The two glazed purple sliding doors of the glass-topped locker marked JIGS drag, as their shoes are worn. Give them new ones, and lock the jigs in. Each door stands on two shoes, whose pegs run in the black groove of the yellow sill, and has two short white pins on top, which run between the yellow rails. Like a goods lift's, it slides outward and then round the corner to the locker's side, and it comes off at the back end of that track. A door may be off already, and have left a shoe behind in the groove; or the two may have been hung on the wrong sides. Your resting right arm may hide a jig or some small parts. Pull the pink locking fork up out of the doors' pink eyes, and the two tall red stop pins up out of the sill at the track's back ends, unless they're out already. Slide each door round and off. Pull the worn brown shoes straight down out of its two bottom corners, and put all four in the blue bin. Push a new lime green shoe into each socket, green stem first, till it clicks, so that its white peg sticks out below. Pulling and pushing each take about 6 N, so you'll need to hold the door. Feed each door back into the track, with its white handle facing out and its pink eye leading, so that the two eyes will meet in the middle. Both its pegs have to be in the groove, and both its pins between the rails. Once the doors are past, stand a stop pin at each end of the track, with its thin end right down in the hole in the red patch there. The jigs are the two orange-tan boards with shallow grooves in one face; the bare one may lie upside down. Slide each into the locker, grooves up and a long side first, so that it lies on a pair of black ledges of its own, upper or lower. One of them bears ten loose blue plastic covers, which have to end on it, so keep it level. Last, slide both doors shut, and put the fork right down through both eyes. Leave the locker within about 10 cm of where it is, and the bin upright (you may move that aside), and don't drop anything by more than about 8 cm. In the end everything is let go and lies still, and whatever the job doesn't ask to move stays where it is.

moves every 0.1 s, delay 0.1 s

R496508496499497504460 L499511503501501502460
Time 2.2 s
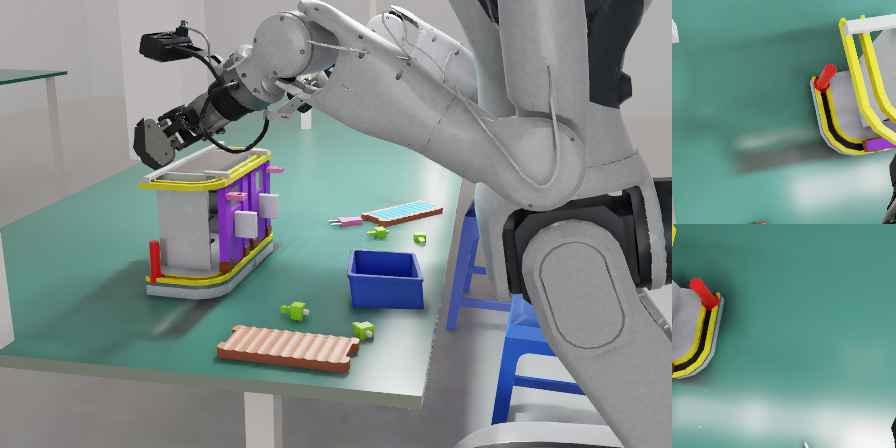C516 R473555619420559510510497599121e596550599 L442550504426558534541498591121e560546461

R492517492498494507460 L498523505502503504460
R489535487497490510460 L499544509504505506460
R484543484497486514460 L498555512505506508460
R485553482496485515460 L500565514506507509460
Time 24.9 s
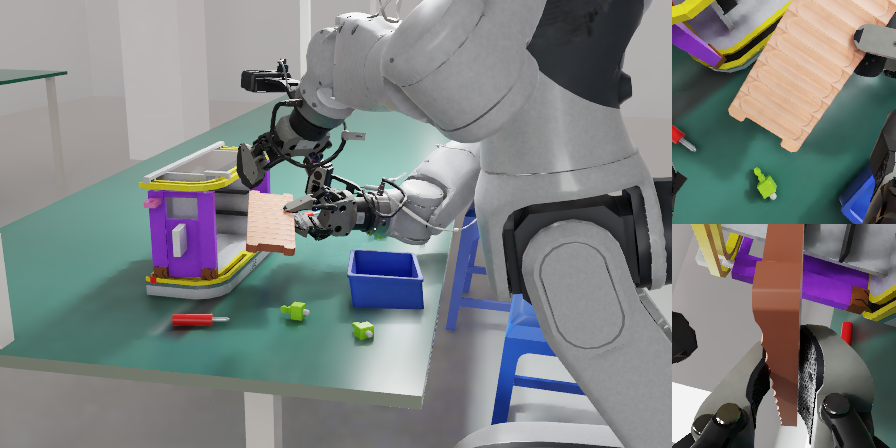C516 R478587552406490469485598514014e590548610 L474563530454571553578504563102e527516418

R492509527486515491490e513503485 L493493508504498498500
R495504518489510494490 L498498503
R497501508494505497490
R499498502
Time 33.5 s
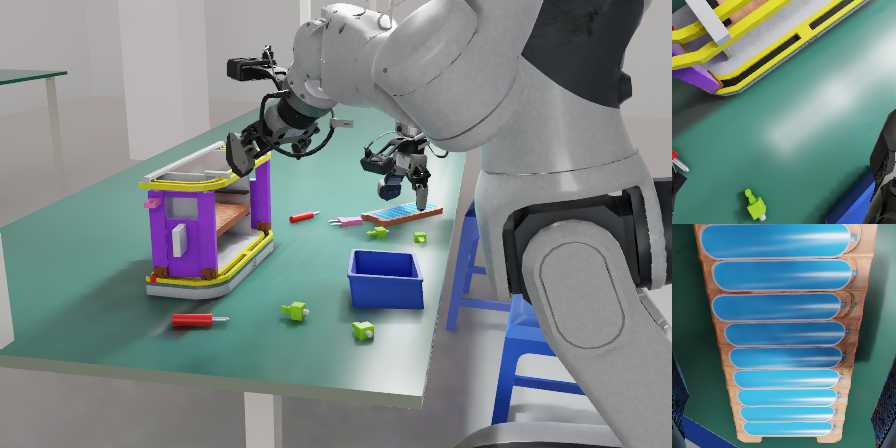C516 R537610638490599491438501578101e601495657 L472561532454570554577501564102e526518421

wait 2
R499503500
R499506500
R500508500501499500500
R501508500
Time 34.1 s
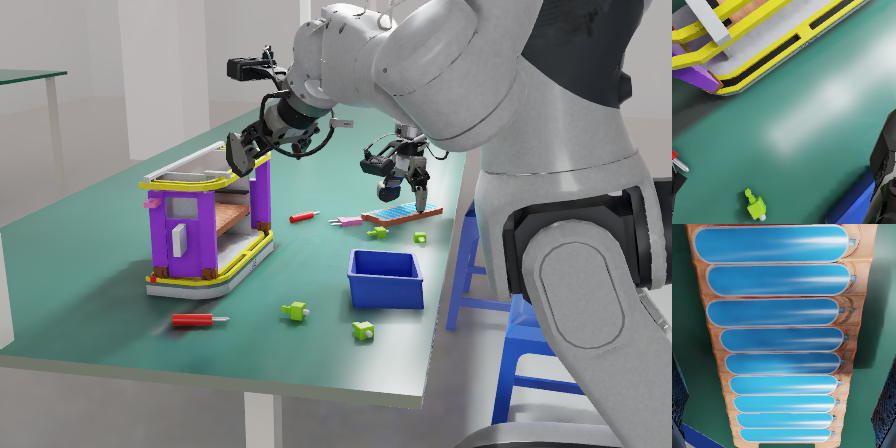C516 R536612638489599491437500578101e601496657 L472561532454570554577501564102e526518421

R501507500
R500504500500500500460
R500502499499500500460
R500501499499500500460
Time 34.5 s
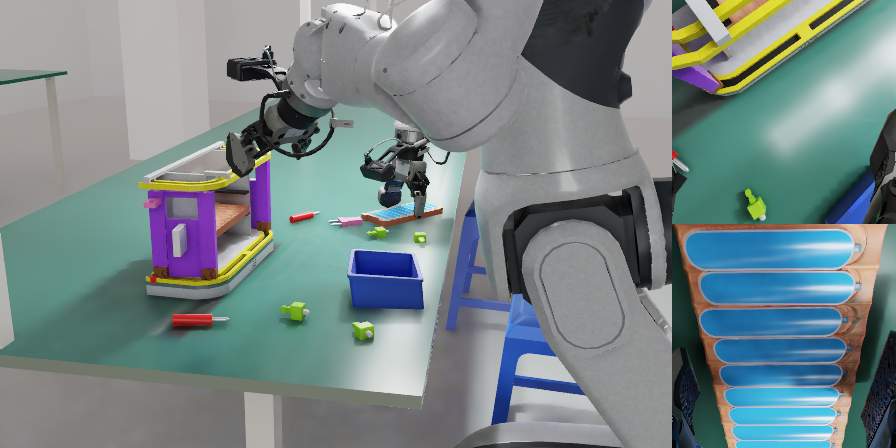C516 R537613638489599491437500578076e600498656 L472561532454570554577501564102e526518421

R501500499500500500460
R501501499500500500460
R501501499500500500460
hold
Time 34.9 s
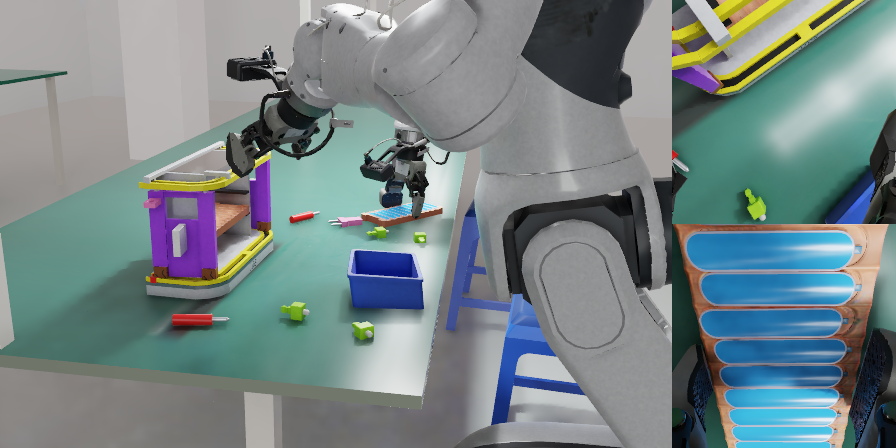C516 R537613638489599491437500578076e601496657 L472561532454570554577501564102e526518421

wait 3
R501490499
R501479499
R497466501500494500490
R493458502501488500490
R494461491501479501490
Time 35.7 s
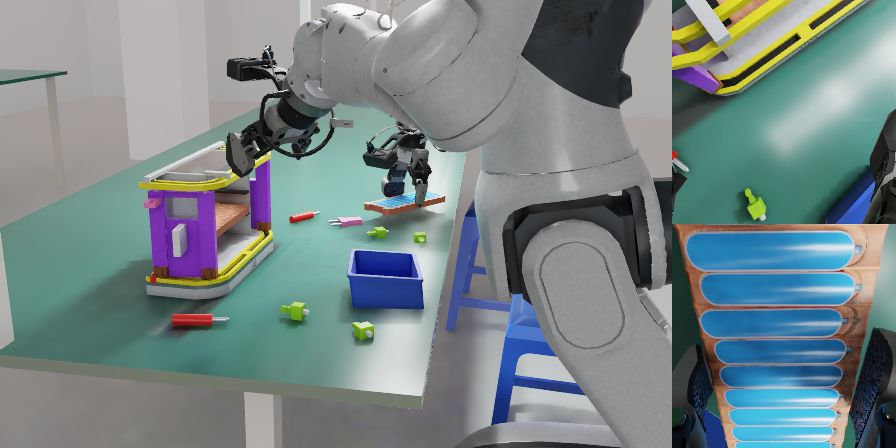C516 R537602637492599489431502572076e601490658 L472561532454570554577501564102e526518421

R497468480501471502490
R501480467500469502490
R502488461500469501490
R504496454499472501490
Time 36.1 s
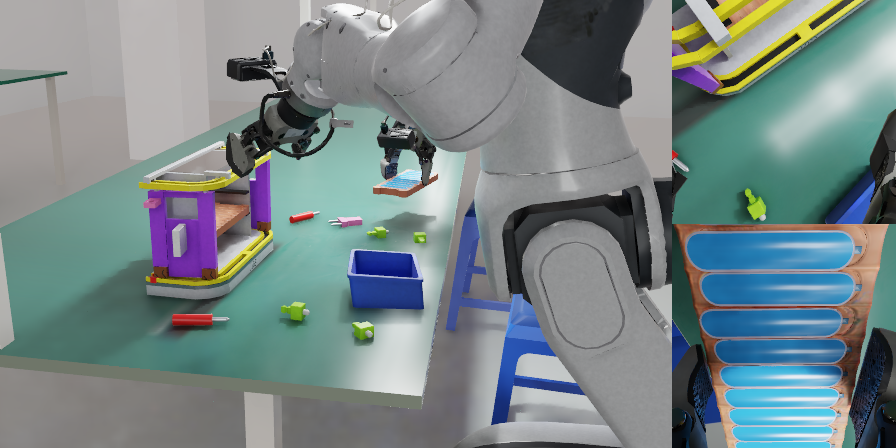C516 R539594626497599488407501536076e601487658 L472561532454570554577501564102e526518421

R503500452499475502490
R504500450499481501490
R504500449498486500460
R498496449498494500460
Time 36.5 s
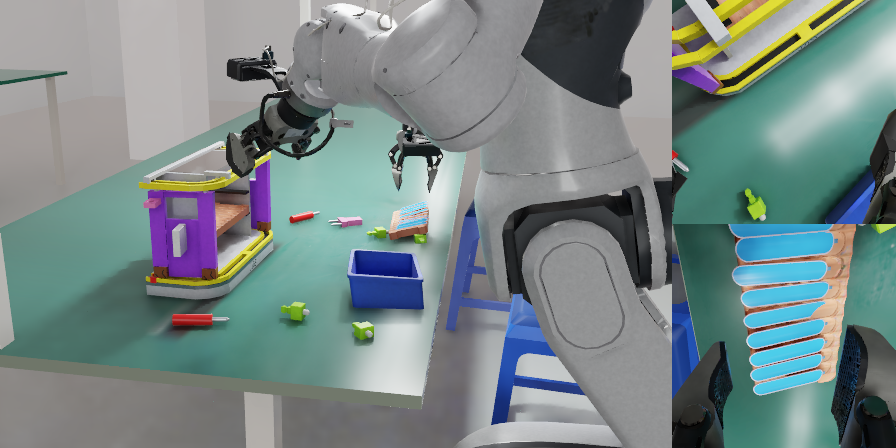C516 R541594608500599487400501508039e600496657 L472561532454570554577501564102e526518421

R493492451499501501461
R500500500500500500472
R500500500500500500490
R499500506504502500500
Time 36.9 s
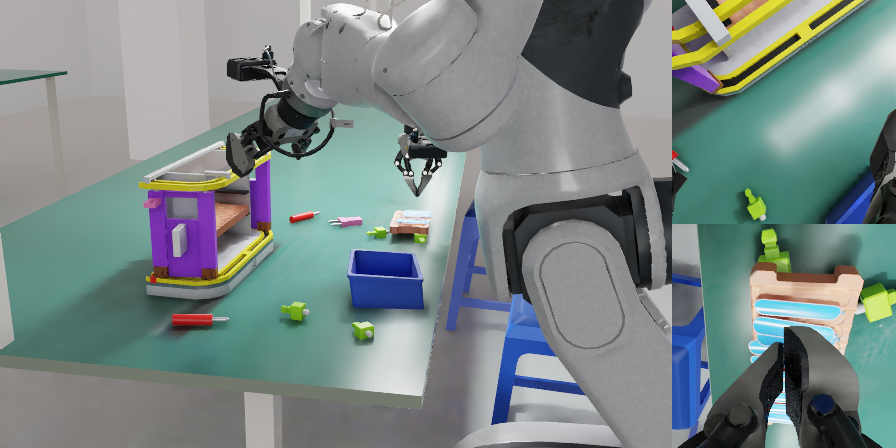C516 R541594603501599489400502509000e598504655 L472561532454570554577501564102e526518421

R497497488
R499499499
hold
hold
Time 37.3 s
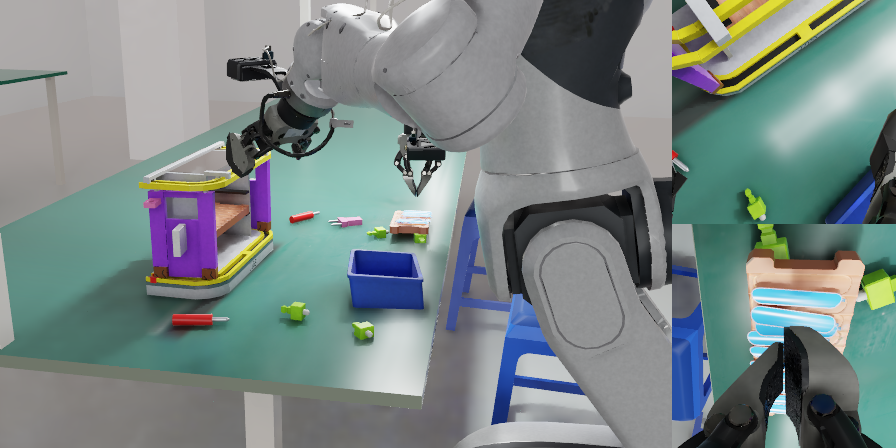C516 R540593600500599488400501509000e599503655 L472561532454570554577500564102e526518421

R496498501497505503540
R493497504493510506540
R489496511489516510540
R487495515486521513540
R489497520485525513540
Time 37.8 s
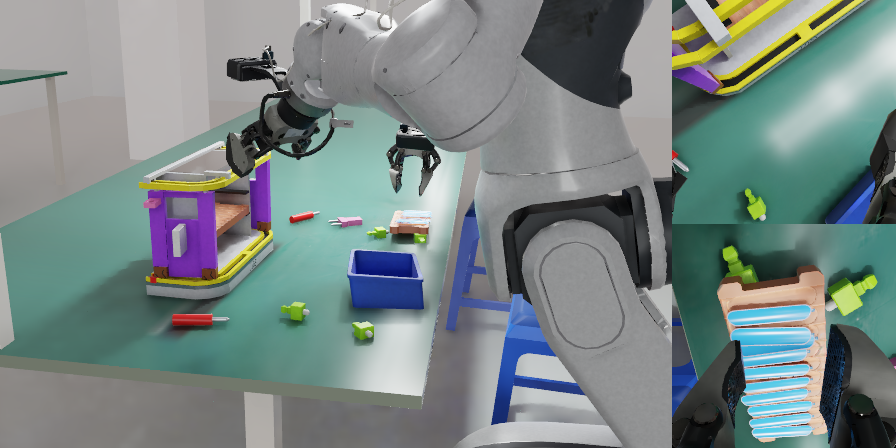C516 R534591599479594471406489533054e601492657 L472561532454570554577500564102e526518421

R490498520484527513540
R494501518484529512531
R496503515484530512518
R499506511484531511507
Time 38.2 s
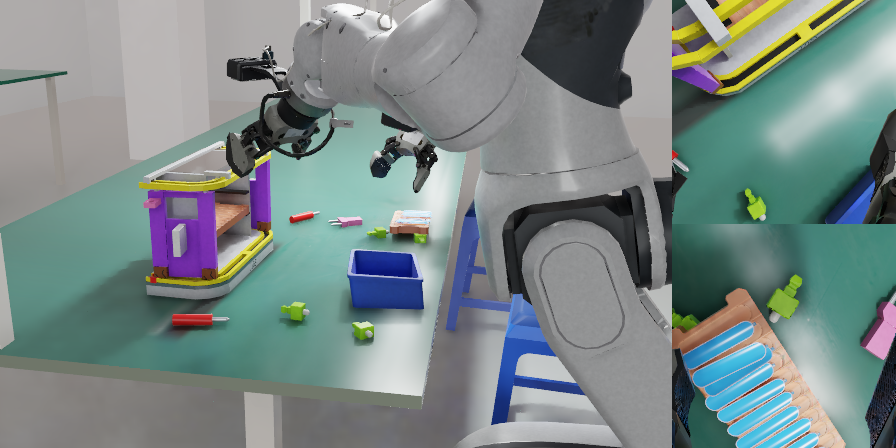C516 R527589605446577465432485572100e602481658 L472561532454570554577500564102e526518421

R499507508483532510500
R500508505482533508500
R500508504483534507500
R501507502484536503500
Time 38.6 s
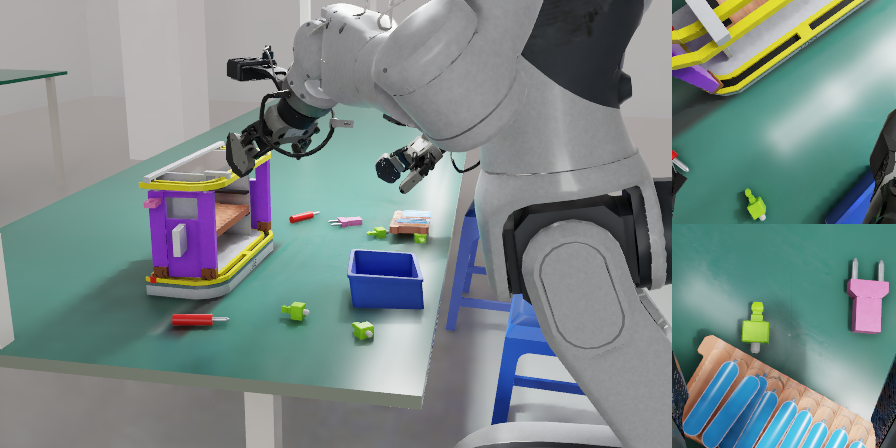C516 R525590610422560482477499597100e604488657 L472561532454570554577500564102e526518421

R502506500483537499500
R501503498484537495500
R501502498485536492500
R500498496485534490500
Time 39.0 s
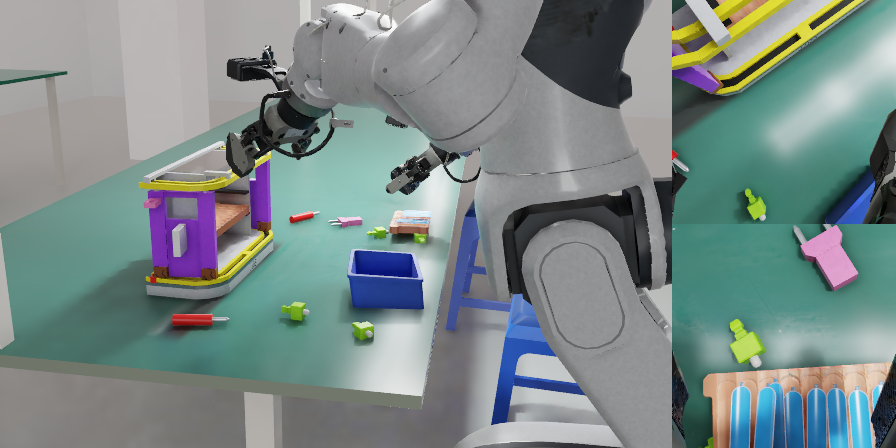C516 R527593613425565513532519593100e606500654 L472561532454570554577500564102e526518421

R500498497485533488500
R500497498485533487500
R501498498486532487500
R503500499486533487500
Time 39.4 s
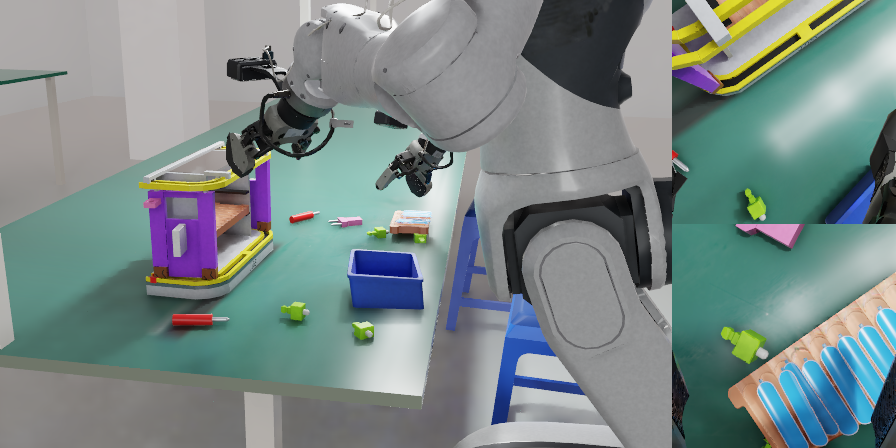C516 R529594614452583529576522562100e608510649 L472561532454570554577500564102e526518421

R505502500485534487500
R509504503486535485500
R512506505485537484500e488521490
R514511504486536485500
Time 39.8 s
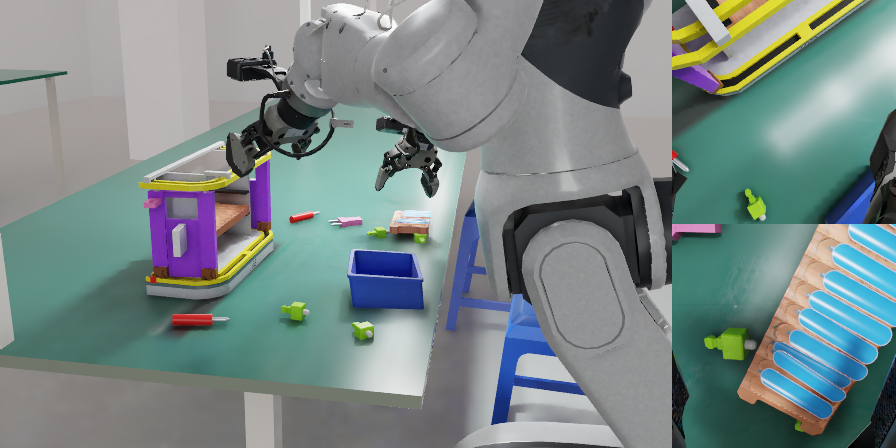C516 R535597614483595526597512519100e606519645 L472561532454570554577500564102e526518421

R513514506488533486500
R505518504493518493500e486500504
R499520504498506498500e487496508
R500512504
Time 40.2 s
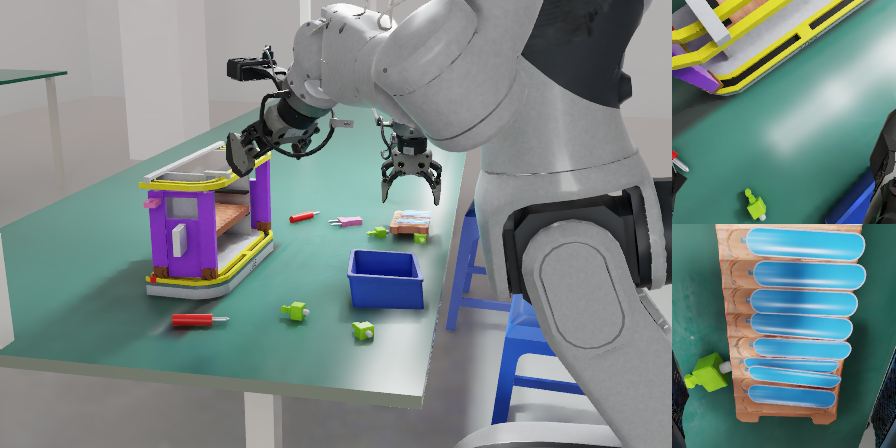C516 R539604615502599517599500489100e603522644 L472561532454570554577500564102e526518421

R499504502
hold
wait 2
R500505501
R500509501500501500500
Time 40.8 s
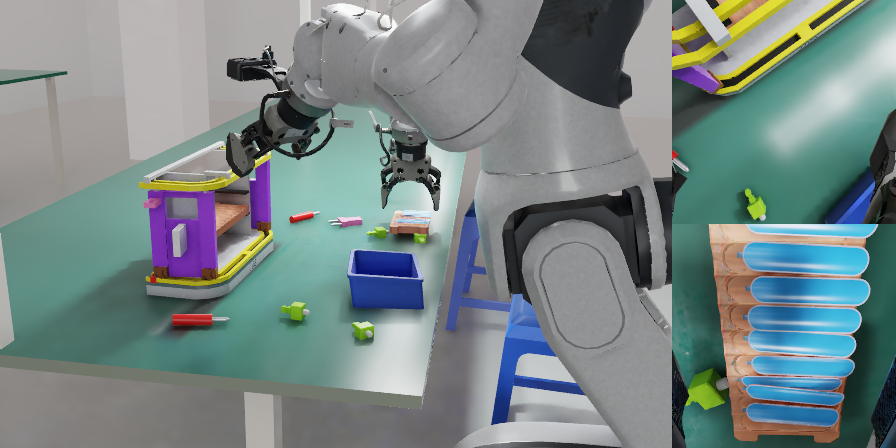C516 R538605616502598517599500488100e601522644 L472561532454570554577500564102e526518421

R502510500
R501507499e490493508
R501506499e487490510
R499505505
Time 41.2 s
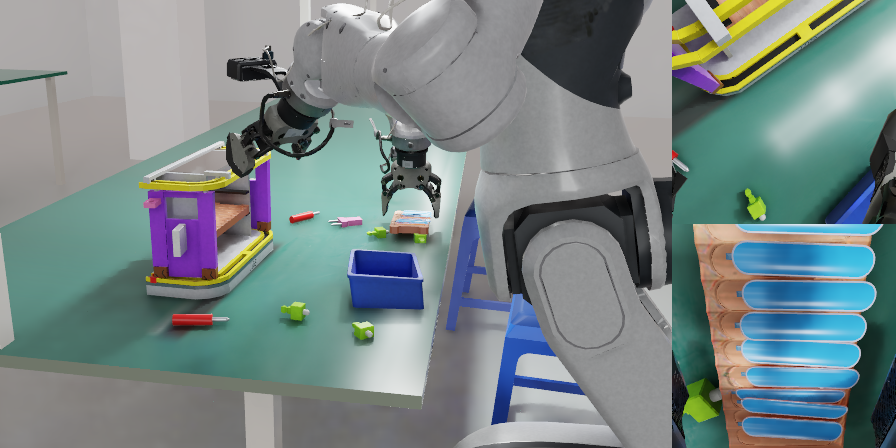C516 R539609615503599516599499487100e600522645 L472561532454570554577500564102e526518421

R500506504502501500500
R501507501
R500505499500500500460e493497504
R500502499499500500460e494495505
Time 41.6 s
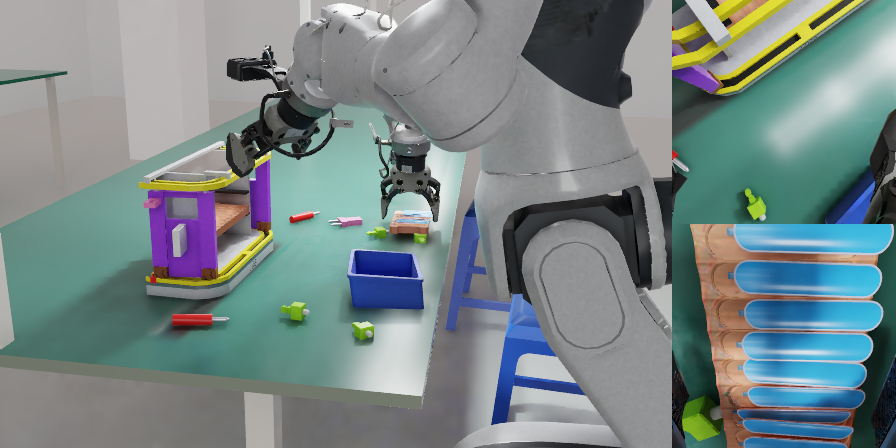C516 R539611615503598517599499486090e598521646 L472561532454570554577500564102e526518421

R499499503501500500460
R500499502501500500460
R499500501500500500460
R499500500500500500460
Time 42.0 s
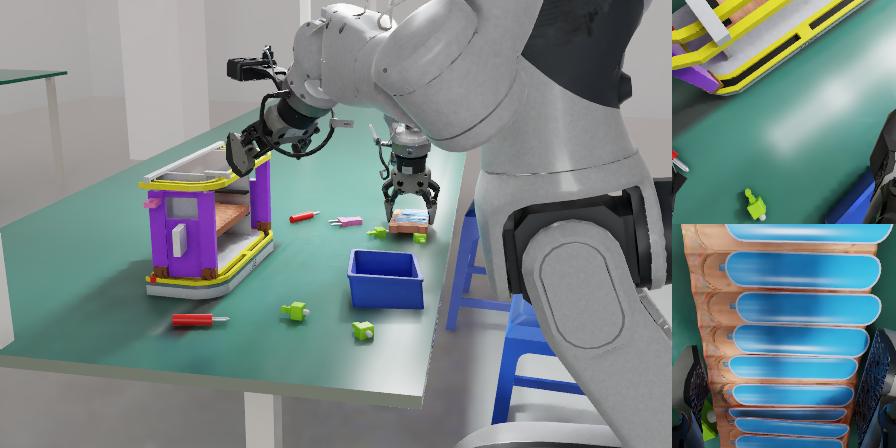C516 R539611616503598518599499487080e597520647 L472561532454570554577500564102e526518421

hold
hold
hold
hold
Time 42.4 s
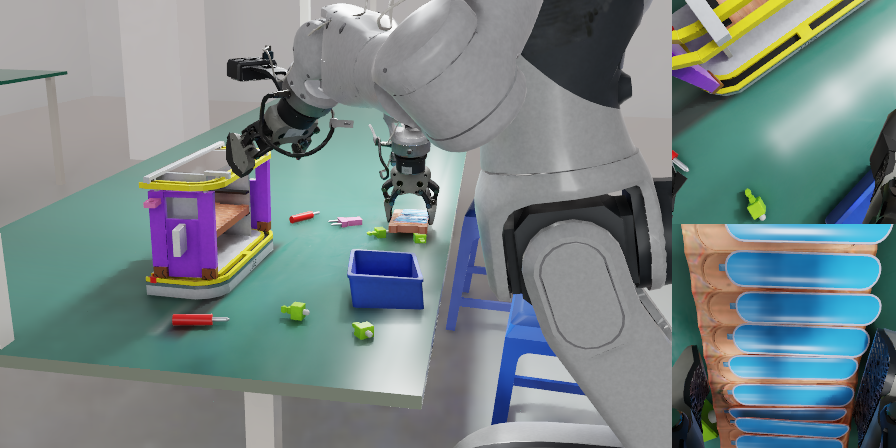C516 R539611616503598518599499487080e597520647 L472561532454570554577500564102e526518421

R500490500502500500490 L504502505500504506460
R500480501505500500490 L508504510500507513460
R500472504506496501490 L517510517499513521460
R501470508506492501490e494478515 L522513523499517527466
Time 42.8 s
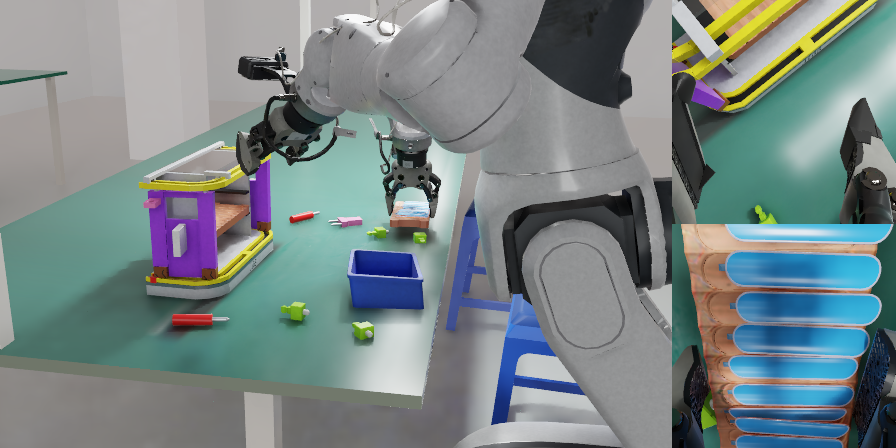C516 R539605616503597524599499488080e597517649 L474561536446560560581517556059e528519421

R507471519504482501490e500457524 L527517526499519531478
R512472529502473501490 L528518527499520533490
R515474534502471500490 L530520528498521533500
R514478531503471499490 L528519527498520533500
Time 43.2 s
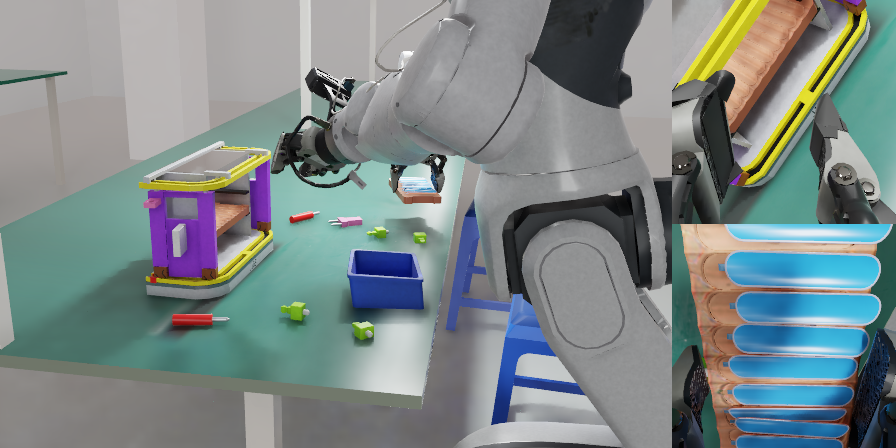C516 R542594624492597525598502522080e599500655 L485566547443532576575558532037e530524424

R510481527503470499490 L526517528499520534500
R507483523502470498490 L524516528499520534500e501518521
R501486520502470498490 L524517528498520535500e499518524
R496489518502471499490 L523516527499520535500
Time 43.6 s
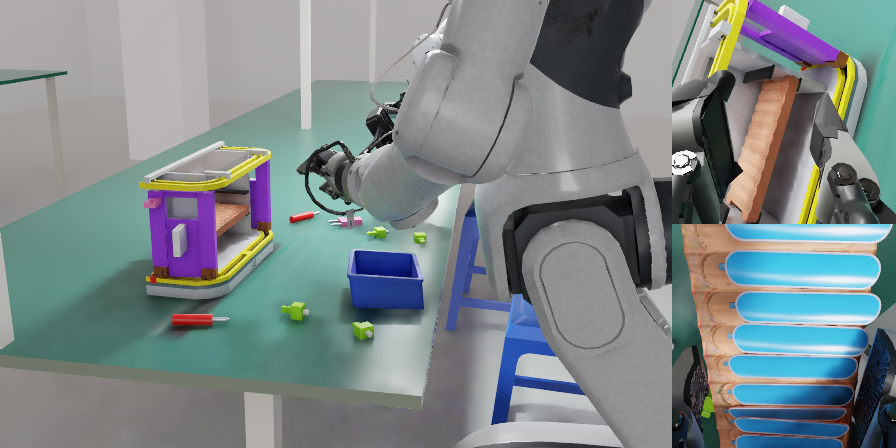C516 R543587631482596520578501563080e602480658 L496572559458507591543589513037e530530432

R487493511501471500490 L522515526499519532500
R481496507501471499490 L519514524499517530500
R472500496501471500490 L514510518499513522500
R466503489501471500490 L509507513499509515500
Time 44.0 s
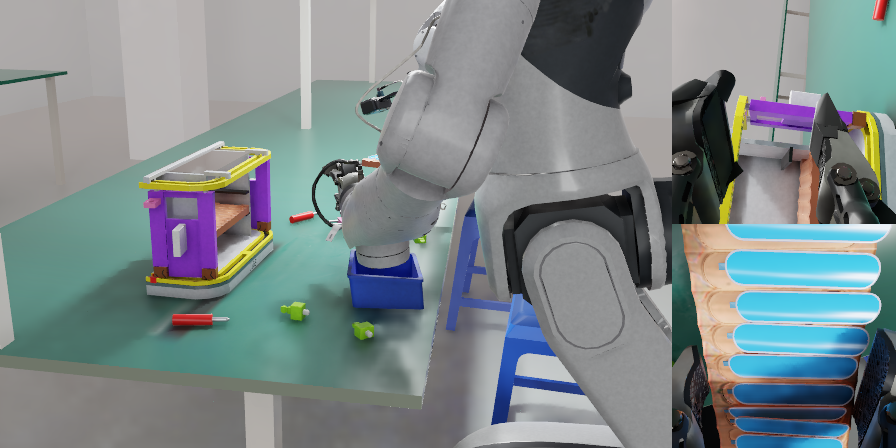C516 R535585633475596512543499590080e602477658 L504577568481495598505600506037e527534441

R465506476499475500490 L504502506500504508500
R465506470499479501490 L501501502
R469503462498481501490
R471500459498482501490
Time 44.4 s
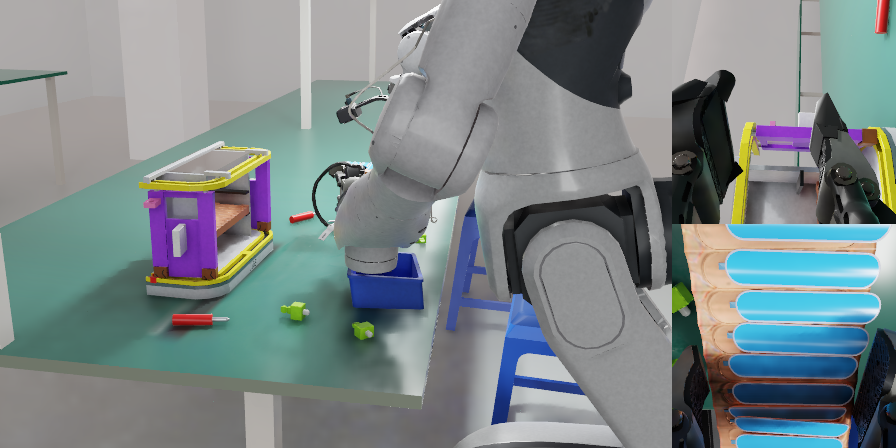C516 R522588622474596504510499600080e600494657 L505578570485494599499600506037e526535443

R474496456499482501490e487549487
R478493454499481501490e484543486
R481490453498477501490
R483487454498474501490
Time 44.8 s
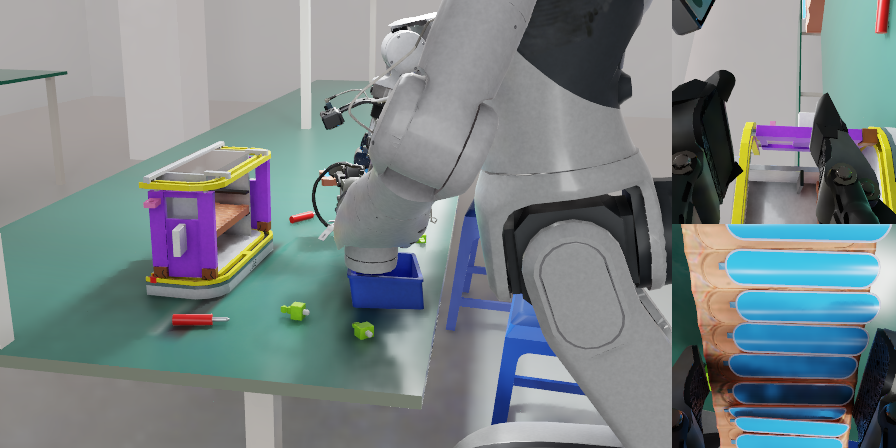C516 R515586605475597496480499598080e594511652 L505578570485494599498600506037e526535443

R481486461499472501490
R479487466499471501490
R476490475499471501490
R474492480500471501490
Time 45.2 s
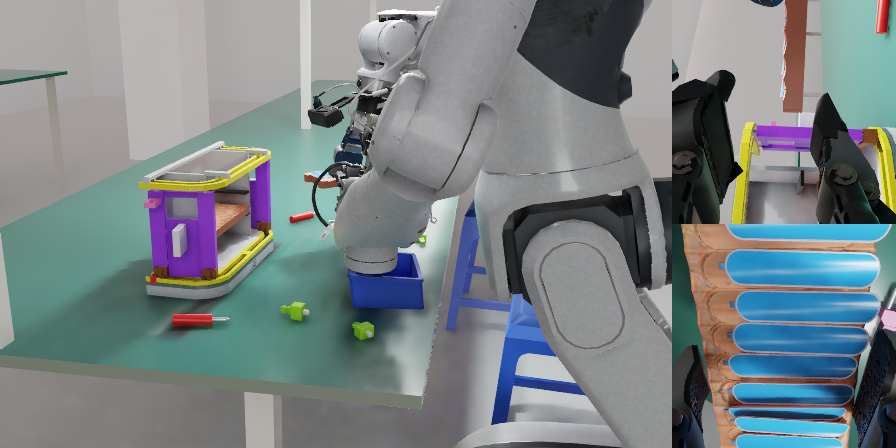C516 R508581591479596484441501580080e584518649 L505578570485494599498600506037e526535443

R477494488500478501490e471500497
R481496491499484501490e476495500
R489498498501492501490
R495499500
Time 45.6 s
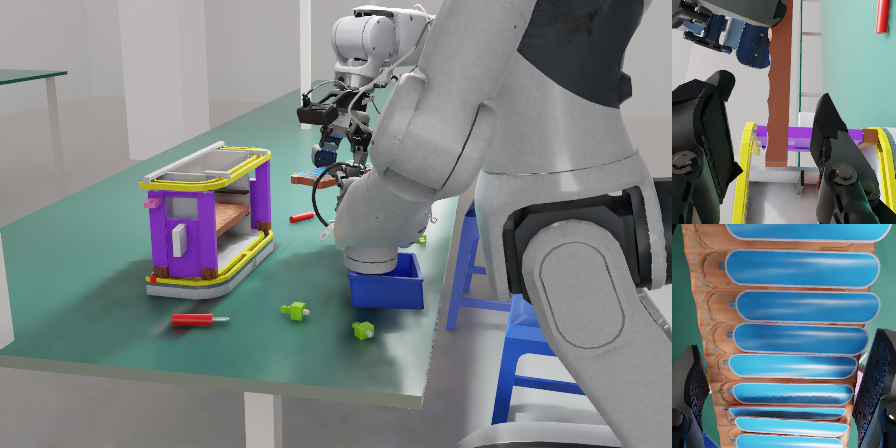C516 R501580587483596479423500564080e576519648 L505578570485494599498600506037e526535443

hold
hold
hold
L496500505
L491500510500501499500
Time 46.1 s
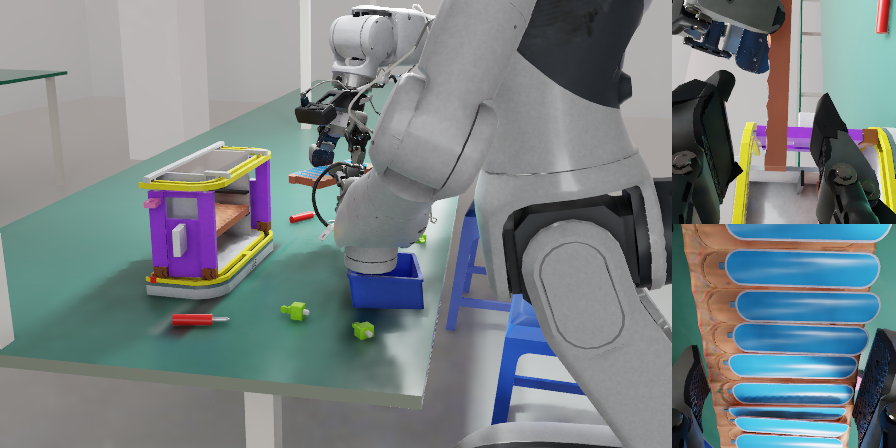C516 R501580587483596479423500564080e575519648 L505578570485494599498600506037e525535444

L489499513
L490500512
L493500510
L495500508
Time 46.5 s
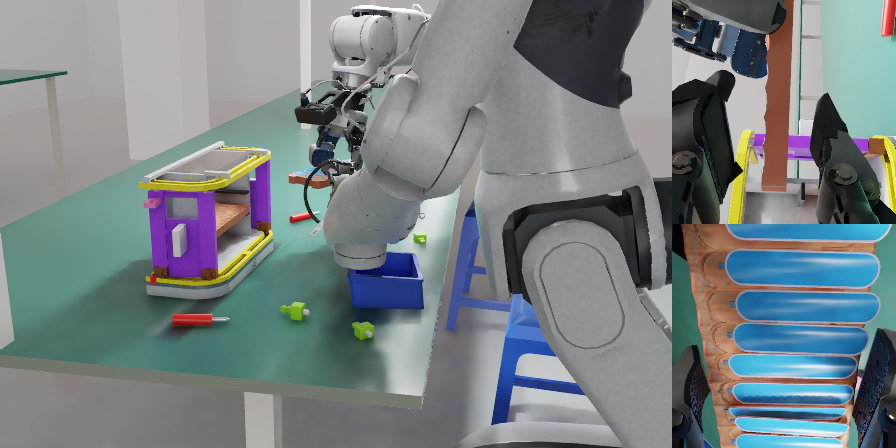C516 R501580587483596479423500564080e575519648 L502578575486494599499600506037e524536448

L496500505
L496500505
L495500505
L495500506
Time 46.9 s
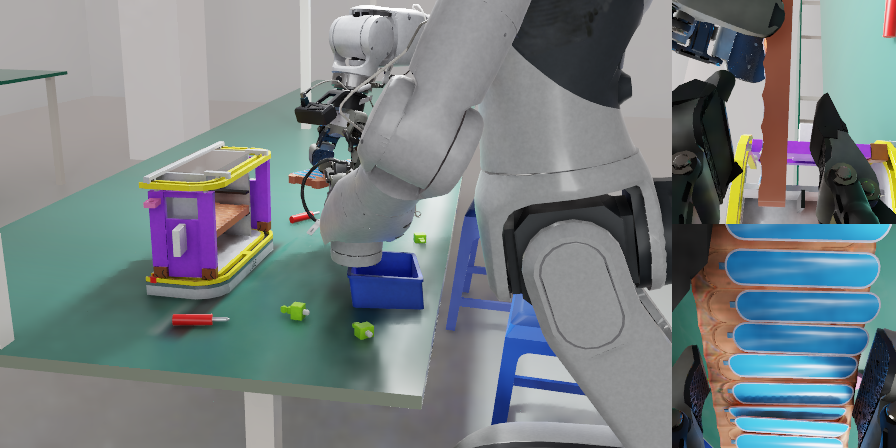C516 R501580587483596479423500564080e575519648 L501578577486494599499600506037e523537450

L496500506
L497500503500499499463
L498500501500499499463
L499501500500500500476
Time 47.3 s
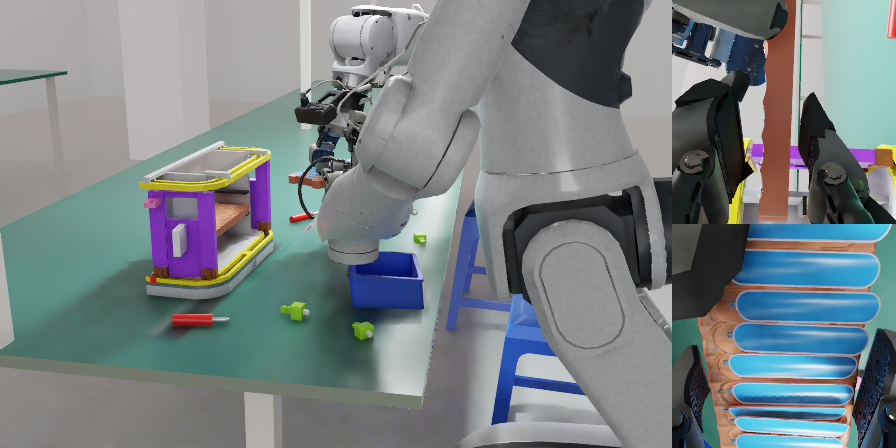C516 R501580587483596479423500564080e575519648 L500578579486494599499600506017e523537452

L499500500500500500484
L499500500500500500484
L499500500500500500484
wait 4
R500500500500500500523
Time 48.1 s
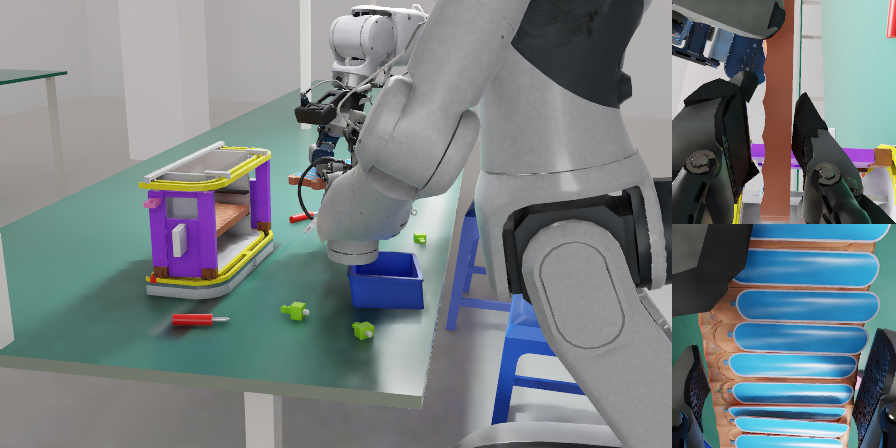C516 R501580587483596479423500564080e575519648 L500578579486494599499600506017e523537452

R500500500500500500523
R502491502500500500520 L493500492500497500490
R504482504500500500505e499484510 L488500485500495500485
R495469502495500504500e502477514 L481501476500492499485
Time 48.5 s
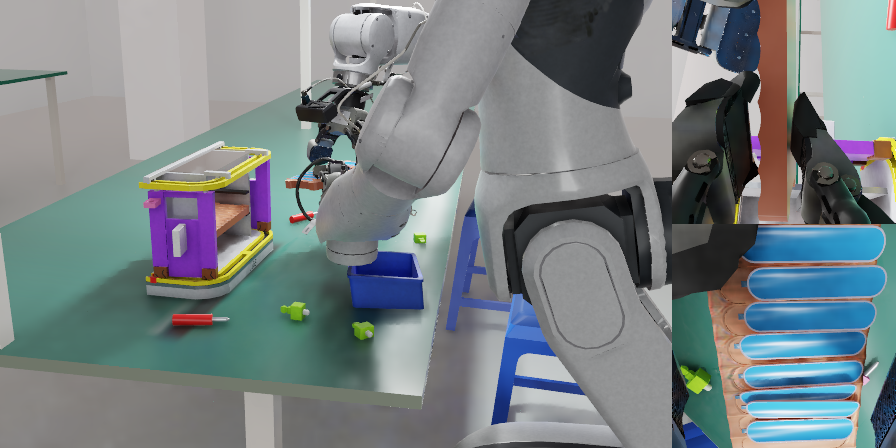C516 R502577587483596479423501564101e575516649 L496579576482494598499600506016e523536450

R487461500492500508500 L478501471500491499485
R473460493486501514500 L476502467501490500490
R463462485481501517500 L475502466501490500490
R466470486482501515500 L475503467500490499490
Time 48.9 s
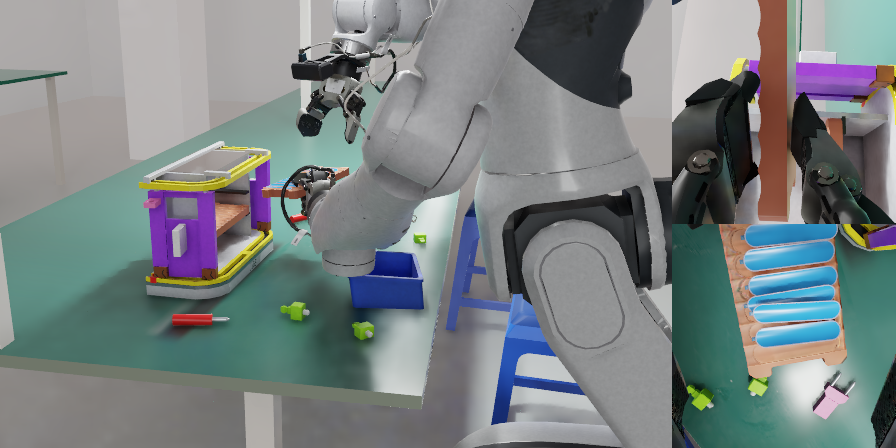C516 R492560583467585460423500563101e578511653 L486580563469494595499600506016e524534443

R469474488483501514500 L474501467500489499490
R479483492488500509500 L476501468500490500490
R486490496492500506500 L477502468500490500490
R493495497496501503500 L482501475500492500490e511499490
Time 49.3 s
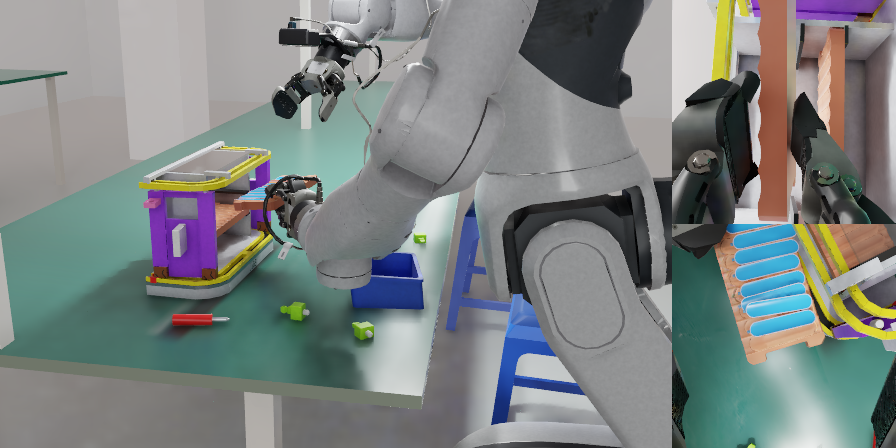C516 R482552579454570445423499564101e579511653 L474580549454495588498600505016e527532437

L488500482500495500490e510501493
L496500492
L500500497
hold
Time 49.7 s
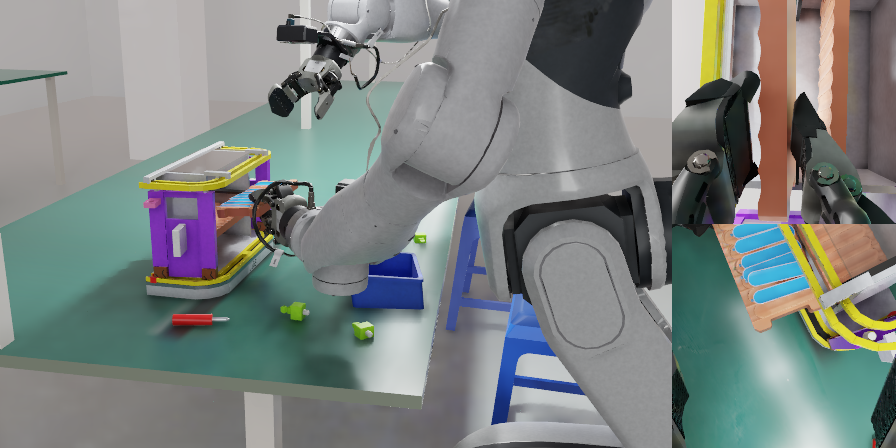C516 R482552579454570445423500564101e579511653 L472581546451495587498600505016e529532435

hold
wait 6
L497499501500500502490
L495499502500500505490
L493499503500500506490
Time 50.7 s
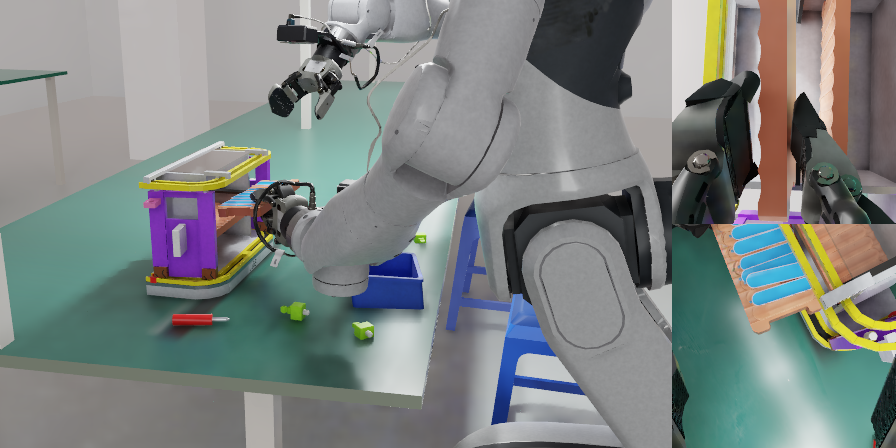C516 R482552579454570445423500564101e579511653 L472580546452493587495600505016e529533436

L492499503500500506490
L491499501500499503490
L490499499
L491499499
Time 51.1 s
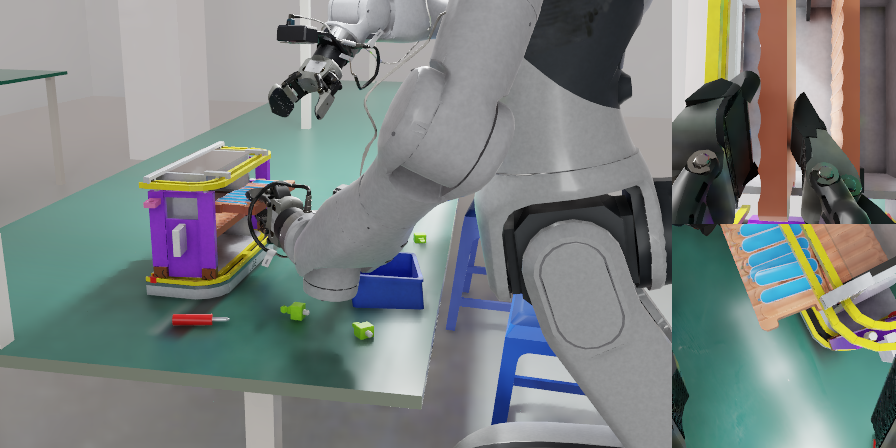C516 R482552579454570445423500564101e579511653 L469580547452491587490599505016e528534438

L492500500e504504503
L492501501e505505504
L493501500500498500490
L493502501
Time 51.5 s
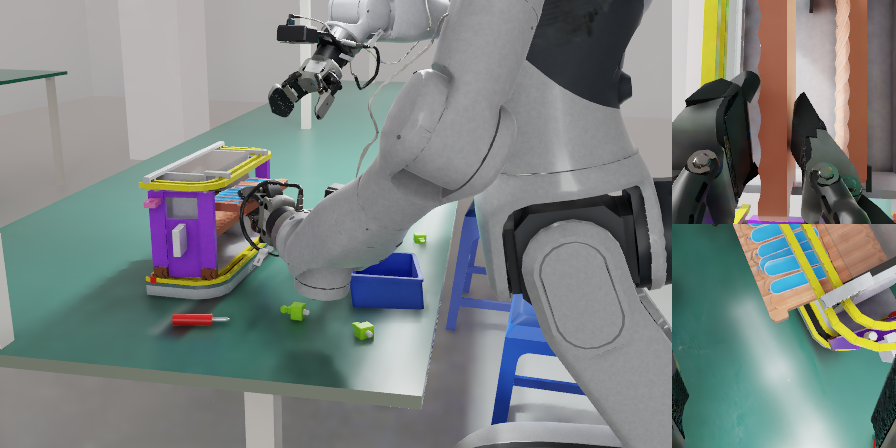C516 R482552579454570445423500564101e579511653 L467580547451490587490599505016e529534439

L493501502499498500490
L493500502
L496499501
L497500500
